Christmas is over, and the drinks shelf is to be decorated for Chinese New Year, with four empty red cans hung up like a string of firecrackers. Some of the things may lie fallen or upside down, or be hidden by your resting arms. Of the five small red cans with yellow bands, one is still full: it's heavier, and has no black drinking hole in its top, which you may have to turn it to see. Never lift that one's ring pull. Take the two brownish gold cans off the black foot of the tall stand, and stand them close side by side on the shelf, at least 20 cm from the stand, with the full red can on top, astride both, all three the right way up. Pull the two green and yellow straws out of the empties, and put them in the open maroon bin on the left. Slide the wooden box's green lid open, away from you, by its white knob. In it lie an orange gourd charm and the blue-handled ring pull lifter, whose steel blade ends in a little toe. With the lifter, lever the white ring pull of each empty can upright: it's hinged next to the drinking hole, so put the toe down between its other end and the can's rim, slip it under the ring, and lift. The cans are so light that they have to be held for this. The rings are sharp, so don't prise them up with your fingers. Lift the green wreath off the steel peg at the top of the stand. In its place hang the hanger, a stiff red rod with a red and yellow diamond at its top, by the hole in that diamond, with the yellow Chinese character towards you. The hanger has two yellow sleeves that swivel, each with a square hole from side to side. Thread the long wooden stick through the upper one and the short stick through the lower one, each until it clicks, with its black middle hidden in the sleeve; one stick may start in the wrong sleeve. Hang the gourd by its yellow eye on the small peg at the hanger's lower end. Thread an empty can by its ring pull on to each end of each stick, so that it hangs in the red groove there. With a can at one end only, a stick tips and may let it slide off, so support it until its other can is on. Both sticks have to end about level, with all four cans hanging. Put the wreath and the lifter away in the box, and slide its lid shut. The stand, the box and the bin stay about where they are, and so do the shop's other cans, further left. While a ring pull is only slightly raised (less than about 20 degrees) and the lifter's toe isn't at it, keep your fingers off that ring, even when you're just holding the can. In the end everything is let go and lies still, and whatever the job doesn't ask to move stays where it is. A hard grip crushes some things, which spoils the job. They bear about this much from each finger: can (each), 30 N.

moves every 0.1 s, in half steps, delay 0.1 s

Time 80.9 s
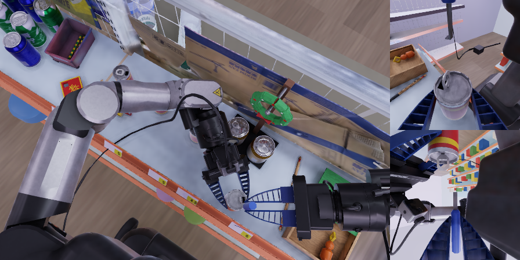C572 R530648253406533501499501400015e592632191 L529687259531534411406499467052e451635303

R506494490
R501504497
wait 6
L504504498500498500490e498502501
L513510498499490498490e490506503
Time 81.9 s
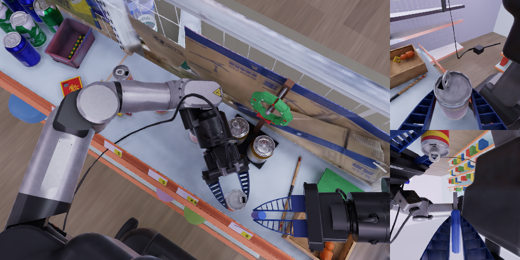C572 R531648252406534501499501400015e592630187 L529687259532534412406500466052e450635303

L522518496499482498490e478510506
L529522495500476500490e470514508
L532524493500472500490e466514508
L531522496499468498490e461514508
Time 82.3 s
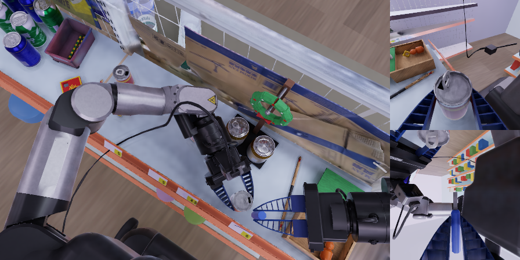C572 R531648252406534501499501400015e592630187 L535692258546535418413500451052e445637304

L526518499497468499490e461514506
L521512501498472501490e466512503
L514508502498478501490e474510501
L509504500500488500490e485506501
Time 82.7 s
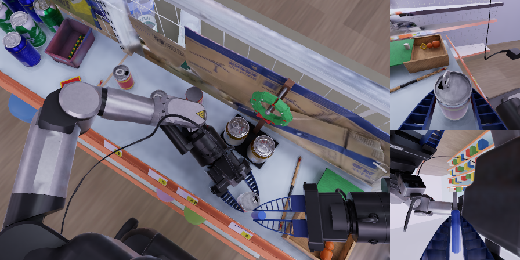C572 R531648252406534501499501400015e592630187 L540695259562534429425500434052e439640305

Le494502501
hold
hold
hold
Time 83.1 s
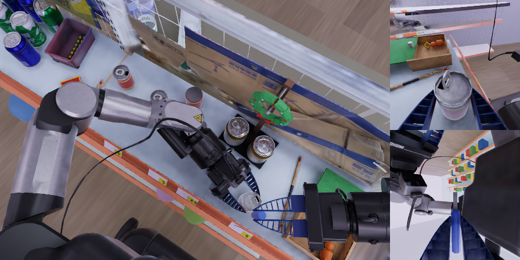C572 R531648252406534501499501400015e592630187 L540695259563534430426500433052e438640305

hold
L500502500
L500504500
L500508500
L500508500
L500508500500502500490
L500508500
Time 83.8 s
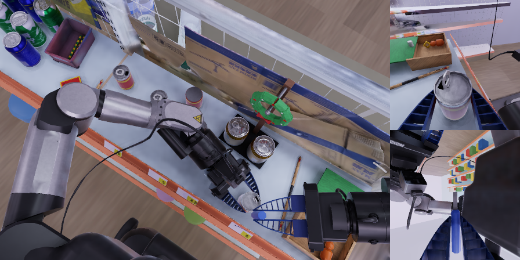C572 R531648252406534501499501400015e592630187 L540697259563534430426500433052e438641305

L502510499
L500510500
L500510500
L500510500
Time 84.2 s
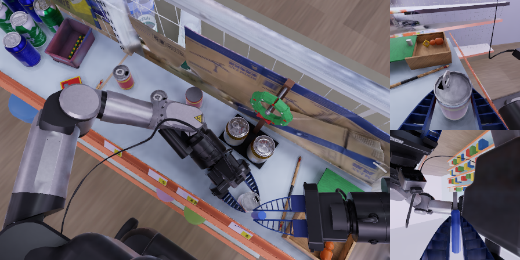C572 R531648252406534501499501400015e592630187 L540698259563534430425500433052e439642305

L499508498
L499506498500500500534
L499504498500500500534
L499502498500500500524
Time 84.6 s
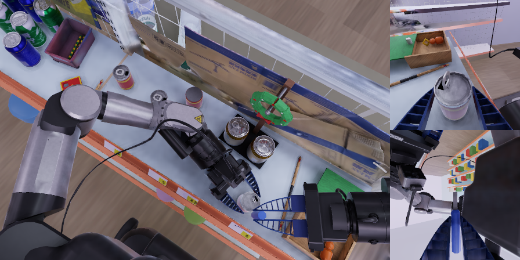C572 R531648252406534501499501400015e592630187 L540699259563534430426500433079e439643305

L499500498500502500505
hold
hold
hold
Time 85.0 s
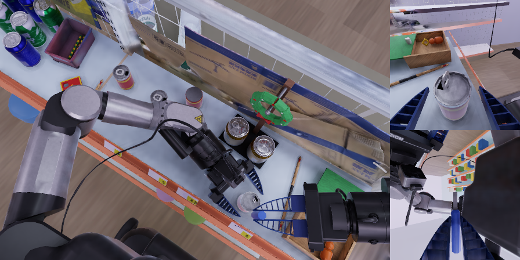C572 R531648252406534501499501400015e592630187 L540699259562534430425500434084e438643305

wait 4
L499500503498498501500e494500501
L494498510499490503500e477500502
L485496519497480504500e451500504
L475490526497474504500e431498505
L468486531497470504500e419494502
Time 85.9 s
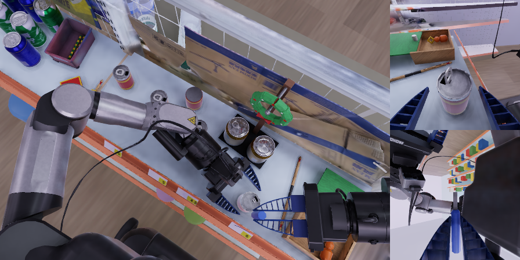C572 R531648252406534501499501400015e592630187 L538699262569535437434497425084e430642305

L465476533498466501500e411488496
L460470533498464501500e406484490
L457464530498466501500e410482484
L459462526499468498500e420478481
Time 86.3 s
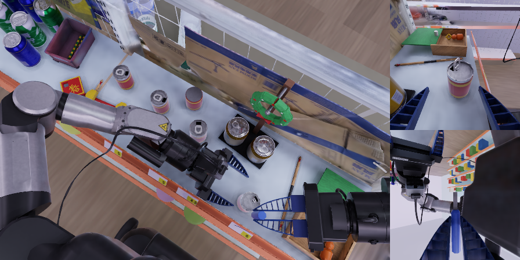C572 R531648252406534501499501400015e592630187 L531693269582536456454496411084e414639304

L463464520501472497500e433478481
L469470513499480498500e449480482
L481480507499488498500e470488488
L493492503e487496495
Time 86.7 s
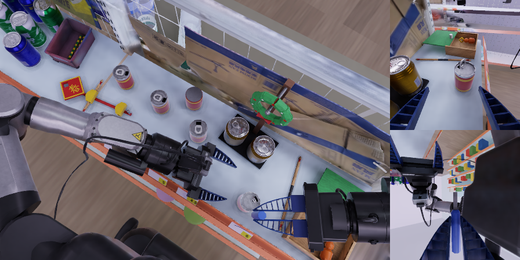C572 R531648252406534501499501400015e592630187 L525687273589534469468498405084e403636301

hold
hold
hold
hold
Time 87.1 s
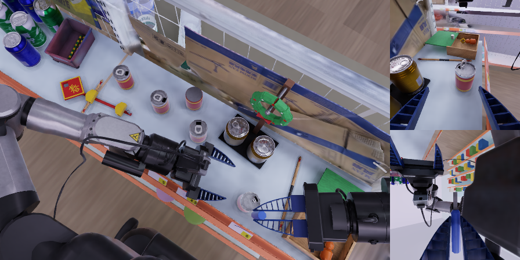C572 R531648252406534501499501400015e592630187 L525687273589534470469497405084e401635300

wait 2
L494500525501492502500e489492496
L478500587501468506500e466478485
L450498653501442511500e441462471
L422498678504432513500e430450461
L411498661504438513500e440450458
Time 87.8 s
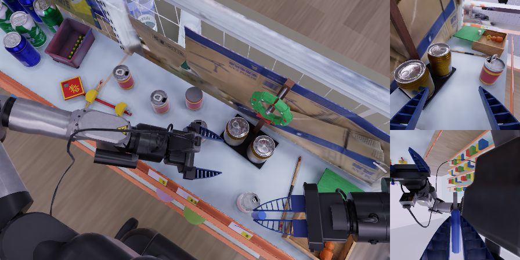C572 R531648252406534501499501400015e592630187 L516686299591540502503498400084e394630296

L430498603503458510500e461466470
L469498542502482504500e484484486
L494500505
hold
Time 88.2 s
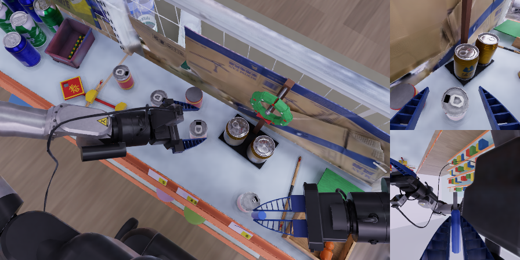C572 R531648252406534501499501400015e592630187 L507686312588544519522500402084e387625292

hold
hold
L502516499e502514504
L502554499e504548505
L499586498e504576503
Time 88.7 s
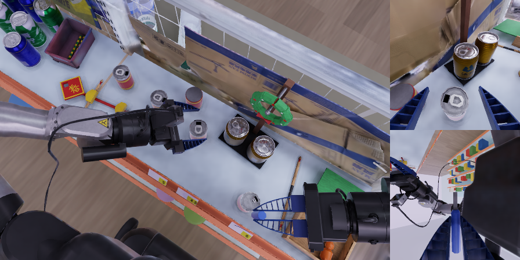C572 R531648252406534501499501400015e592630187 L507690312588543519521501402084e387628292

L495578498e501568497
L496540500e498534496
L498510501
hold
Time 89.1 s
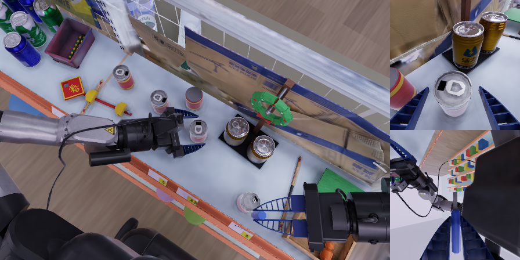C572 R531648252406534501499501400015e592630187 L507700312588544519522500402084e388637292

hold
hold
L502500499500500500492
L502500499500500500492
L500500500500500500484
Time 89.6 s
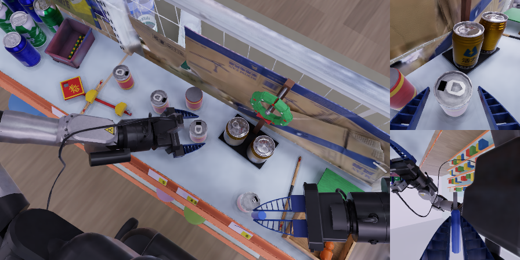C572 R531648252406534501499501400015e592630187 L507700312588544519521500402077e388637292

L500500500500500500484
L500500500500500500484
L500500500500500500484
L500500500500500500484
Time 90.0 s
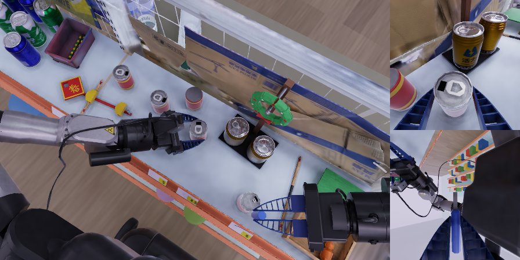C572 R531648252406534501499501400015e592630187 L507700312588544519521500402053e388637292

L500500500500500500484
L500500500500500500484
L500500500500500500492
L500500500500500500492
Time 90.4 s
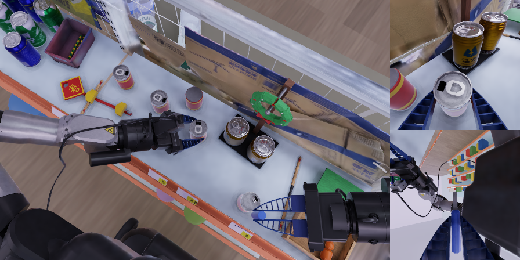C572 R531648252406534501499501400015e592630187 L507700312588544519521500402052e388636292

L500488500500500500492
L500476500
L501468502
L500480500
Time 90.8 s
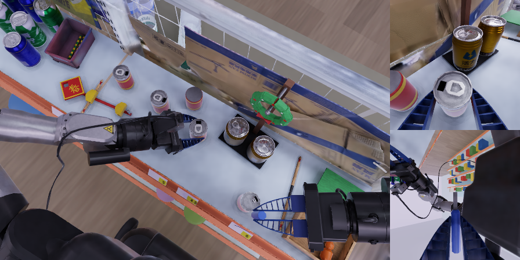C572 R531648252406534501499501400015e592630187 L507696312588544519521499402052e388634292

L500492500
hold
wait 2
L504500498e501500502
L512500492499508498490e506504504
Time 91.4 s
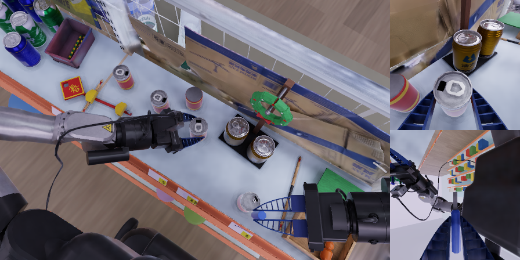C572 R531648252406534501499501400015e592630187 L507695312588544519522500402052e388633293

L523500480498516496490e513508509
L533500473498522496490e520512515
L543498461498528496490e529514519
L547496455497534495490e536514523
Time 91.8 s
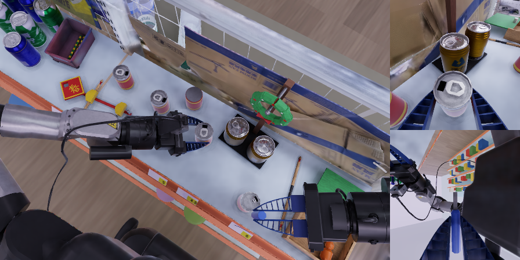C572 R531648252406534501499501400015e592630187 L513695306591542505506498400052e392635295

L547494446499540494490e543514524
L546494440499544494490e551512527
L543490433500548496490e558508528
L534488428501552497490e564504527
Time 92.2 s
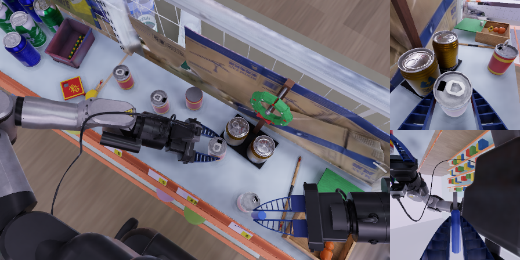C572 R531648252406534501499501400015e592630187 L522694293589538475474497403052e402637300

L527488427503554496490e568500525
L517486430503554496490e571494523
L505484433504554498490e572488521
L495484440504554500490e572484516
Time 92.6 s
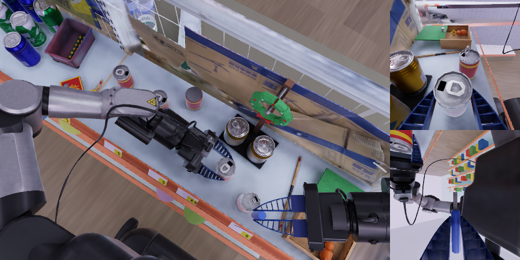C572 R531648252406534501499501400015e592630187 L525691277573537443439499421052e415636304

L488484448505552502490e572480512
L482484458505548502490e568478507
L478484468505544502490e562476503
L477484476506538504490e556476502
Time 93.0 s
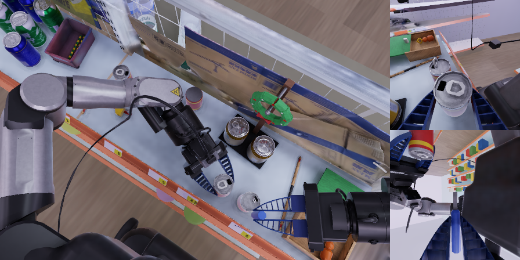C572 R531648252406534501499501400015e592630187 L520688268548540422415500447052e428632306

L478484482506532504490e547478500
L481486489505526502490e538482497
L486490494504520503490e530486497
L492494497501512502490e519492498
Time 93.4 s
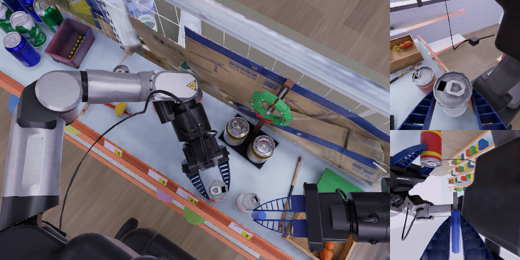C572 R531648252406534501499501400015e592630187 L516685265532543416406500465052e436629306

Le508498498
hold
hold
hold
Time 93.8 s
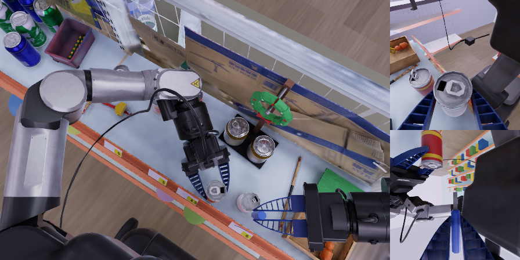C572 R531648252406534501499501400015e591631191 L516685265530543415406500467052e438628306

hold
R474516524498498501490e497510526
R412552567499492503490e483526579
R357584590500484500490e465534624
R368576562498484496490e463524607
R434536523498490496490e479508553
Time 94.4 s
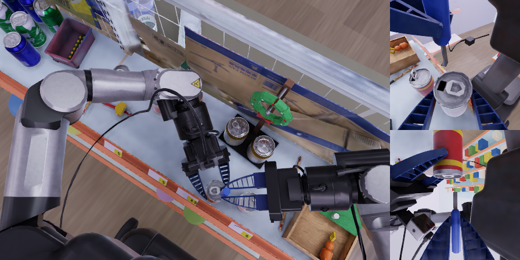C572 R510661266406533494506500400015e588635203 L516685265530543415406500467052e438628306

R487508504
hold
hold
hold
